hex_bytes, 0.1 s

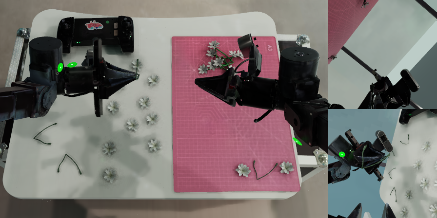R 85 618 342, -90 30 32, 39 89 24, 23. L -58 673 390, 95 23 21, 5 -78 63, 4. Camera 845, 1 91 42, 100 -1 0

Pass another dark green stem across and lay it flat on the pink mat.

8357B588586B808809C297A281E86B77A7E177CFFF
